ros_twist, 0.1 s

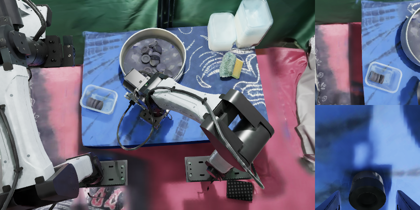R 178 -14 31, -1 -2 -100, 80 -60 0, 54. L 277 239 306, 46 -1 -89, -2 -100 1, 98. Camera -46 -12 869, 30 0 -95, -5 -100 -1

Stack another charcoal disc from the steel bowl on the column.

right_twist: {linear: {x: 0.013, y: 0.012, z: 0.034}, angular: {x: 0.06, y: -0.04, z: -0.02}}
right_gripper: {position: 0.055}
left_twist: {linear: {x: 0.000, y: 0.000, z: 0.000}, angular: {x: 0.00, y: 0.00, z: 0.00}}
left_gripper: {position: 0.098}
